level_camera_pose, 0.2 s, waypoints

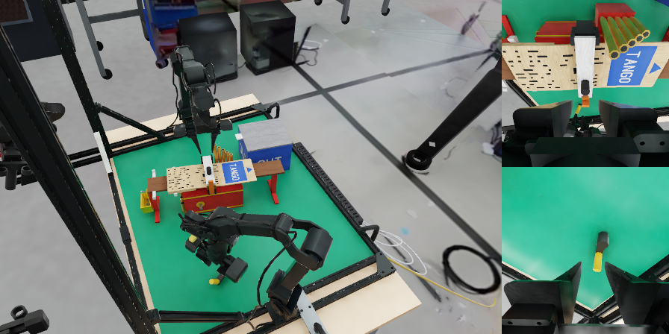R -109 975 532, -13 99 3, 82 12 -55, 35. L -149 806 869, 10 89 -45, 98 -1 19, 34. Camera 1052, 0 71 70, 100 0 0
R473744383487599503582512445035 L463701467510589455598499519034

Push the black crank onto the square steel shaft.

R473746378491599490578500437036 L463701467509588453598500519034
